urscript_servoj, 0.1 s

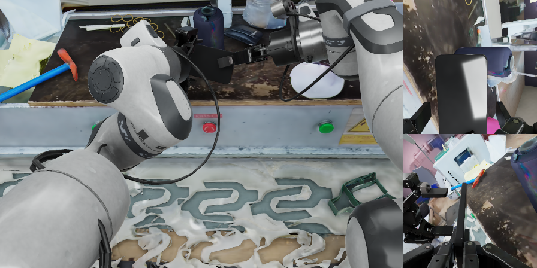R joints 15 12 -12 -99 76 104 -69, 643 22 466, 10 93 -35, 76 -30 -58, 11. L joints 10 -13 -26 -129 -44 170 -49, 642 91 472, 77 -28 -57, 53 -20 82, 88. Camera -5 -3 1031, 61 10 -79, 6 -100 -8
servoj([0.2535, 0.2148, -0.2127, -1.7204, 1.3200, 1.8089, -1.2129]) # right
rq_move(222) # right
servoj([0.1725, -0.2290, -0.4461, -2.2524, -0.7613, 2.9636, -0.8560]) # left
rq_move(2) # left

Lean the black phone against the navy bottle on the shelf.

servoj([0.2617, 0.1997, -0.2074, -1.7270, 1.3215, 1.8021, -1.2146]) # right
rq_move(255) # right
servoj([0.1796, -0.2142, -0.4519, -2.2446, -0.7477, 2.9532, -0.8706]) # left
rq_move(1) # left
